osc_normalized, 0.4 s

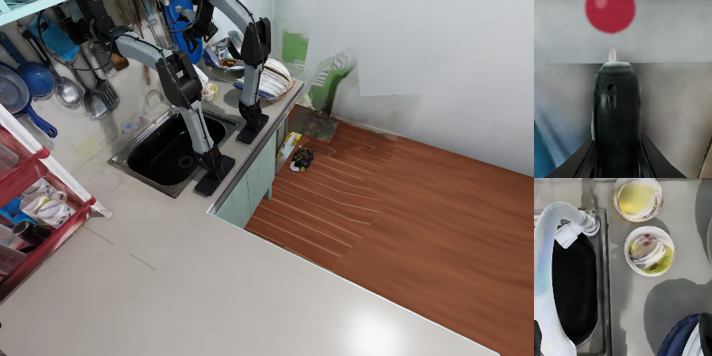R 269 -202 453, 44 -1 -90, -1 -100 0, 98. L 524 113 599, 100 0 -1, 0 -100 0, 25. Camera -467 617 962, 27 -53 -80, -89 -46 0

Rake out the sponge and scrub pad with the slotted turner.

[0.000, 0.000, 0.000, 0.000, 0.000, 0.000, -1.00, -0.018, -0.001, 0.089, 0.000, 0.000, 0.000, 1.00]
